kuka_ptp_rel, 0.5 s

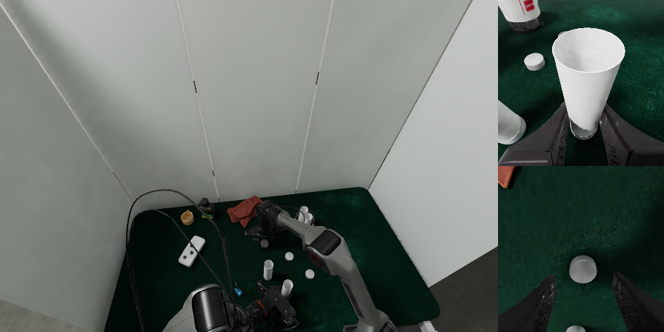R joints 35 135 -105 -1 65 31, 384 -41 47, 1 1 -100, 8 -100 0, 60. L joints -75 122 -36 -21 -53 5, 166 -89 47, 50 -71 -49, -82 -57 -1, 31. Camera -80 37 975, 70 -4 -71, -8 -100 -3

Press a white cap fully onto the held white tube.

R: PTP_REL {A1 0.11, A2 1.10, A3 2.10, A4 -0.39, A5 -3.09, A6 0.01}
R: GRIP(60.4)
L: GRIP(0.0)
